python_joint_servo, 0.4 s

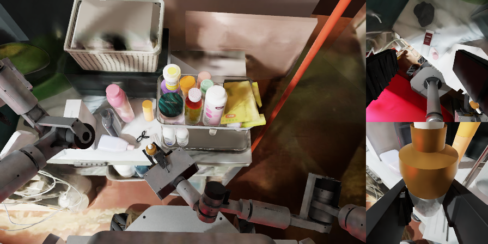R joints 130 -106 -141 -80 -25 53 54, 281 107 59, 68 57 -47, 64 -77 -1, 30. L joints 15 104 -129 -105 63 148 2, 339 456 233, -3 3 -100, 66 -75 -4, 72. Camera 35 0 933, 37 1 -93, 2 -100 0
right.servo_j([2.266, -1.847, -2.464, -1.395, -0.428, 0.921, 0.937])
right.gripper.move(0.030)
left.servo_j([0.263, 1.810, -2.255, -1.824, 1.095, 2.587, 0.034])
left.gripper.move(0.072)

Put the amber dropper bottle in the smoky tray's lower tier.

right.servo_j([2.058, -1.761, -2.458, -1.625, -0.621, 1.102, 1.032])
right.gripper.move(0.000)
